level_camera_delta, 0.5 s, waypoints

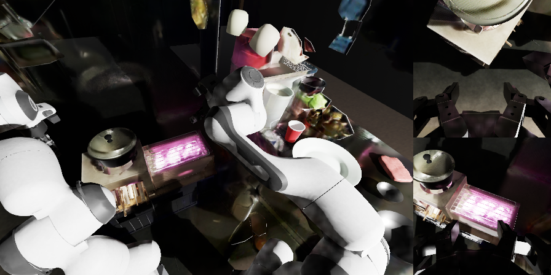R -19 475 596, -44 77 47, 67 -7 74, 56. L -623 604 508, 0 100 0, 84 0 -55, 64. Camera 1114, 2 71 71, 100 -3 0

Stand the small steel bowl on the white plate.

R657528540505519481499 L500500500500500500499
